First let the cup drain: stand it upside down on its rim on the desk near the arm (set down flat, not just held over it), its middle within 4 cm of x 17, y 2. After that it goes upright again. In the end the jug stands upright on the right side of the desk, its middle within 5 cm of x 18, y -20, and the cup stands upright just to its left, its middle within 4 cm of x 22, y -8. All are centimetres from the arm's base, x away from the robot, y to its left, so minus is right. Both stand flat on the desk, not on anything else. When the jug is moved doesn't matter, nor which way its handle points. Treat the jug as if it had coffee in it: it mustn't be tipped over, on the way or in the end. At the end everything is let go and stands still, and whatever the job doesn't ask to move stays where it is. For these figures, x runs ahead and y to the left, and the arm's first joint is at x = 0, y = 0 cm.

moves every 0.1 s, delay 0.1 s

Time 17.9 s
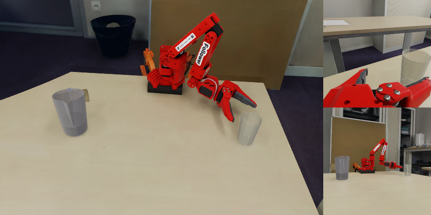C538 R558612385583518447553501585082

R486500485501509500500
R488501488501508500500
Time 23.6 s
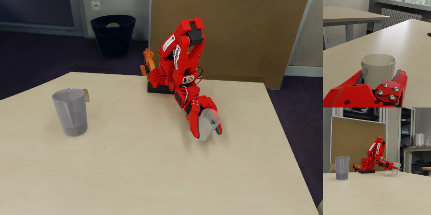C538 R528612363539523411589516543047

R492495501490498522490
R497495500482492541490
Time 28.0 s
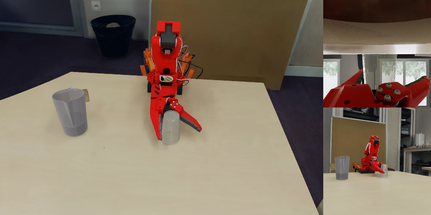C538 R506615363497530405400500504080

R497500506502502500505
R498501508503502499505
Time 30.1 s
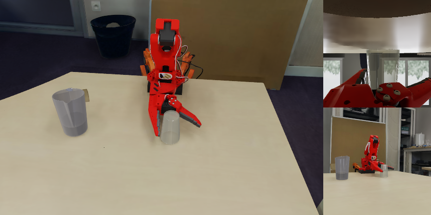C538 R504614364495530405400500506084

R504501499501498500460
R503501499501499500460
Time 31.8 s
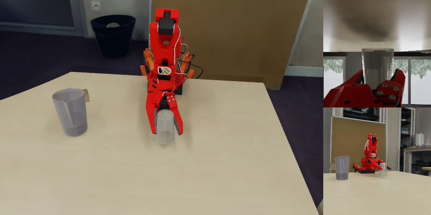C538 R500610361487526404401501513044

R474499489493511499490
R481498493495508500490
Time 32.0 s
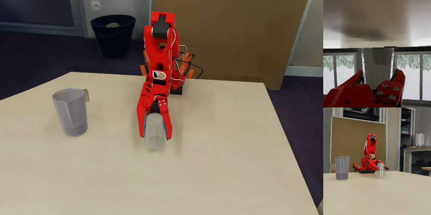C538 R494611358480523405402502521044

R481498494494508499490
R486498496490510479490
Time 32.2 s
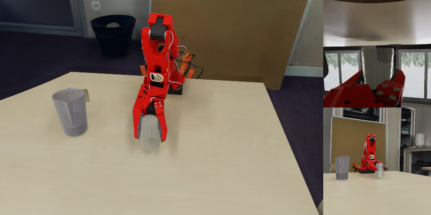C538 R492611358477521405403503524044

R493497498486511459490
R496498499486510454490
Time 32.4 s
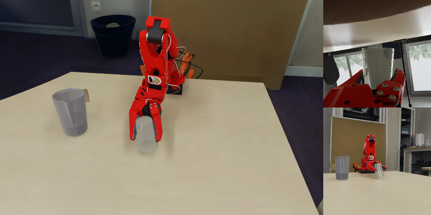C538 R490611357475520405412535531044

R497497499486509454490
R497497499486509454490
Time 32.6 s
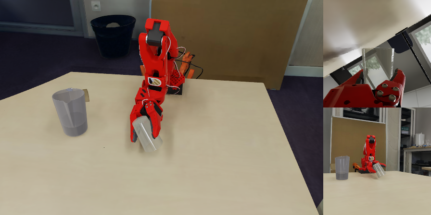C538 R490611357475521405432566532044

R498498499486508454490
R498498499486508453490
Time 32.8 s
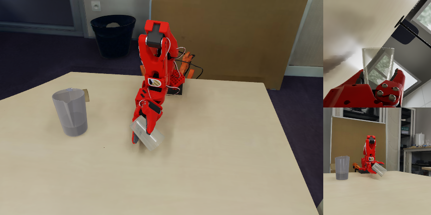C538 R489611357475520405461588529044

R499498499487508453490
R500497498487507453490
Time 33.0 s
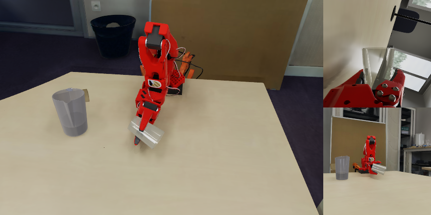C538 R489611358476520405497598522044

R500498498487507453490
R500497498487507453490
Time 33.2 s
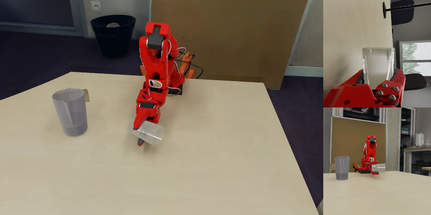C538 R489611358477520405532594512044

R500497498488507453490
R500497498488508453490
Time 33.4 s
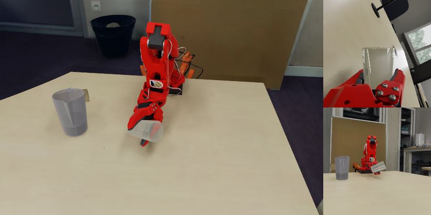C538 R489611358479520404557582505044

R500497498489508453490
R500497499489508453490
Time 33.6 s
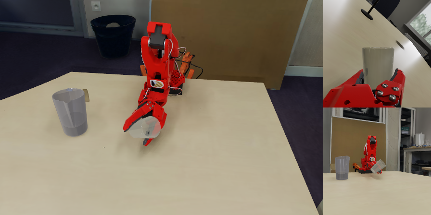C538 R489610357480517404586550491044

R500498499490508452490
R494500499493507473490
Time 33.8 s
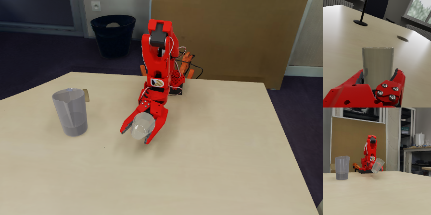C538 R489610357480517403597515483044

R488500497496506494490
R478500496494509499490
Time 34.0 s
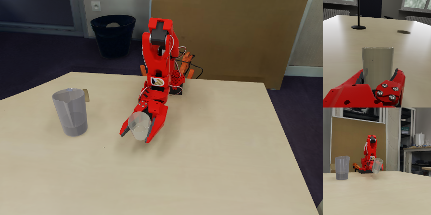C538 R488610356480516403598509482044

R472499495491511498490
R474500496492510498490
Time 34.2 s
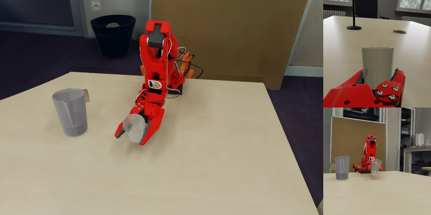C538 R483611356473513405596507474044

R479500497493508499490
R482501498494507499490
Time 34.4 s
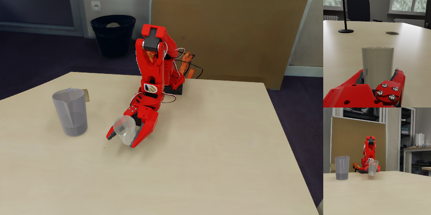C538 R479612355469510406595505469044

R484501499494506500490
R487501499495505500490
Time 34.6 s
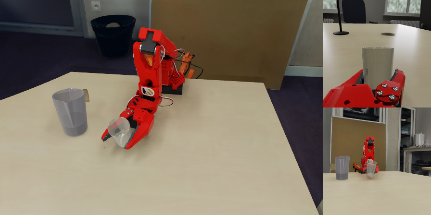C538 R477612354466508406594504466044

R488501500496504499490
R490499500496504499490
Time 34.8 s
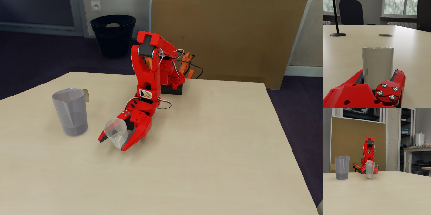C538 R476613354464507407593503465044

R493500500497503500490
R494503500497502501490
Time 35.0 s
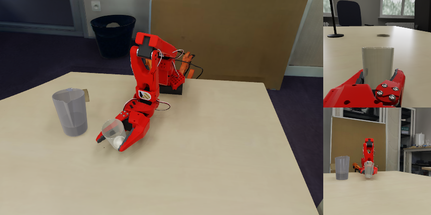C538 R475614354463506407593502463044

R493504500497502501490
R494501500498502500490
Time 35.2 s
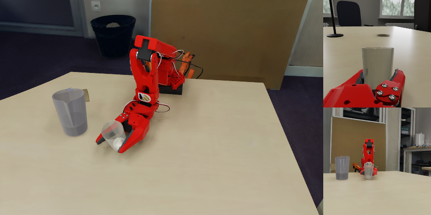C538 R474615354463505407593502463044

R495498500498502500537
R496498500498501500537
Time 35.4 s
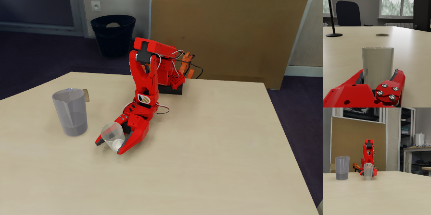C538 R474616354463505407593502463046

R496497500498501500530
R496497501498502500511
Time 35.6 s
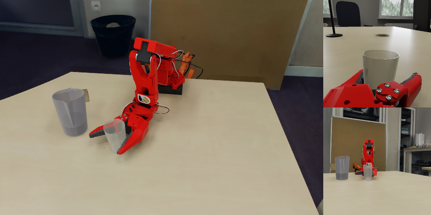C538 R474615354463505407593502463074

R496498501
R497498500
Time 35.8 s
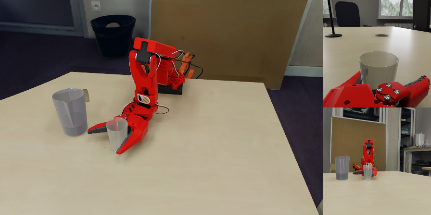C538 R474615354462505408592502462079

R498499500
hold
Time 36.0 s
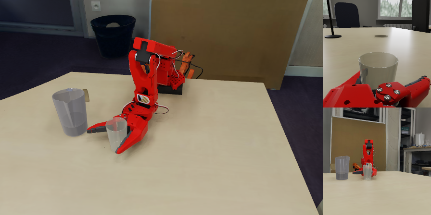C538 R473615354461504408592501461080

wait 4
R501500500
R502500500500499500500
R504500500
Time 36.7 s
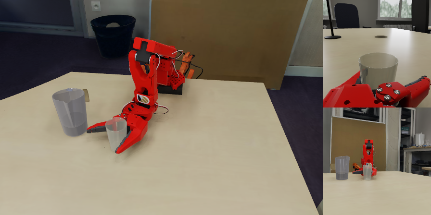C538 R473615354461503408592501461080

R506500500501498500500
R510499507506497498500
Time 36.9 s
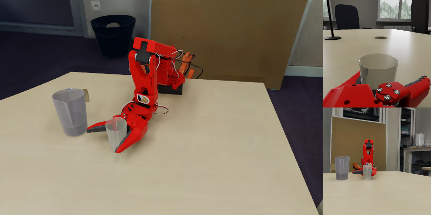C538 R473614354461502408592501461080

R514498515509497496500
R518488521513496495500
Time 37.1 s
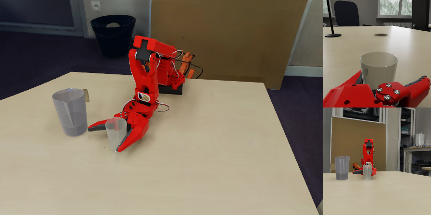C538 R475614357462510408592501462080

R520480523516496494500
R515474521516497494500
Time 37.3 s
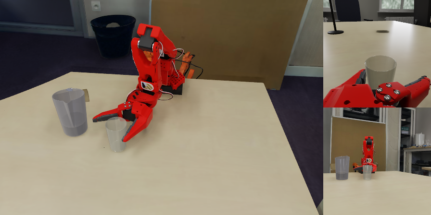C538 R478609362464519408593501464080

R510473516512498495500
R507480511508499497500
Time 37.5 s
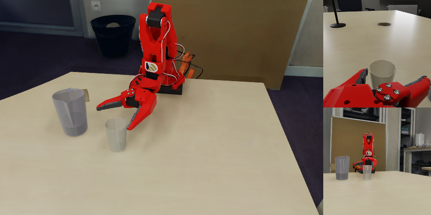C538 R479605364465525410593501464080

R505489509506499498500
R503496507505500498500
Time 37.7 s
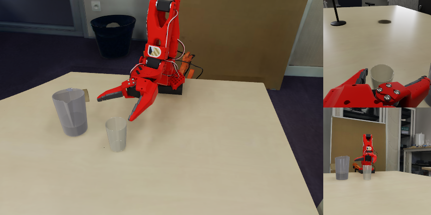C538 R480601365466529411594501465080

R502501505505500499500
R502501502
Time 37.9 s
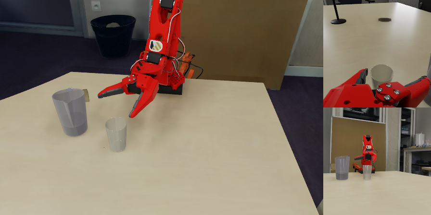C538 R480600366466532412594501465080

R503504502
R503504502
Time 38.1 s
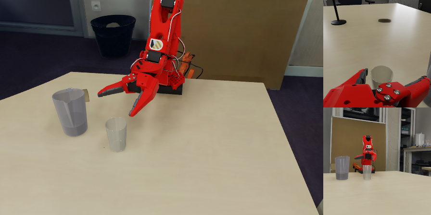C538 R480600366466532411594501465080

R503505502
R502504502
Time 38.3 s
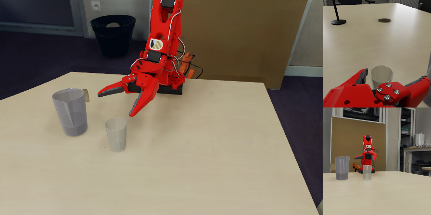C538 R480600366466532412594501465080

R501503502
R501502501
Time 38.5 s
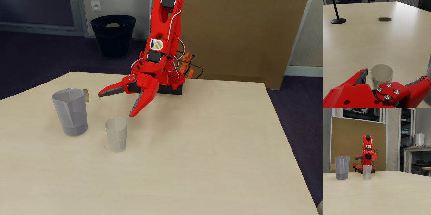C538 R480600367466533412594501465080

hold
hold
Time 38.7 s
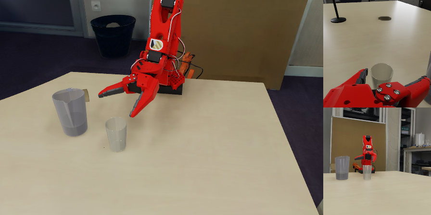C538 R480601367467534412594501465080

hold
hold
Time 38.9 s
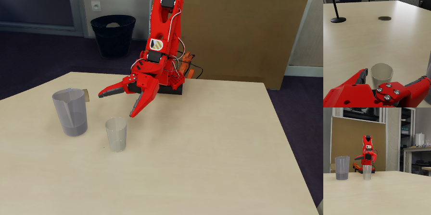C538 R480601367467534412594501465080

hold
hold
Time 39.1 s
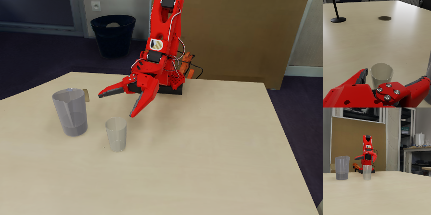C538 R480601367467534412594501465080

hold
hold
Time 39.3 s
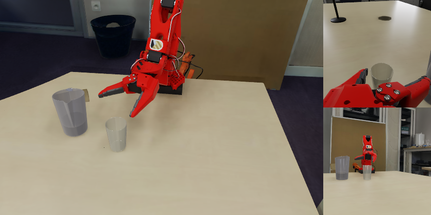C538 R480601367467534412594501465080

hold
hold
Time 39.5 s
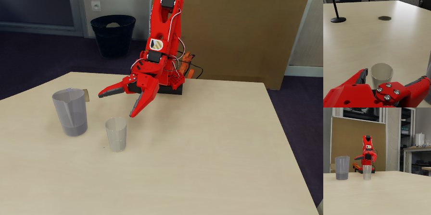C538 R480601367467534412594501465080

hold
hold
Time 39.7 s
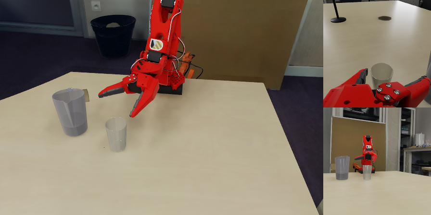C538 R480601367467534412594501465080

done
